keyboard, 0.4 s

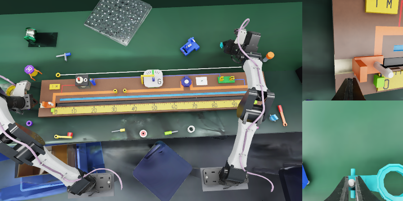R 388 1017 596, -30 65 70, 91 41 1, 7. L -553 994 270, 23 94 27, 97 -25 4, 0. Camera 1084, 0 96 27, 100 0 0

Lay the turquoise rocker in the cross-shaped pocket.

R> x7
